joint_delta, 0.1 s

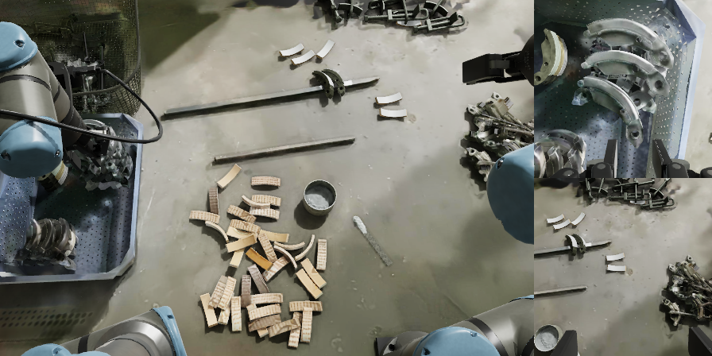R joints -73 -54 -111 -79 82 14, 372 -370 421, 48 -1 -88, 1 -100 2, 88. L joints -71 -75 -123 -72 91 12, 384 298 189, 1 0 -100, 12 -99 0, 33. Camera -17 -29 950, 42 -1 -91, -4 -100 -1

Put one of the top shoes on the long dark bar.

L497487484524501495498
